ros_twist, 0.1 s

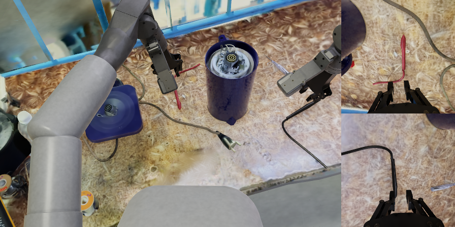R 557 -258 96, 12 14 -98, 82 55 18, 21. L 624 111 91, 14 -19 -97, -30 93 -23, 21. Camera -4 -9 845, 54 13 -83, 9 -99 -9

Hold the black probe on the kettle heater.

finished: true
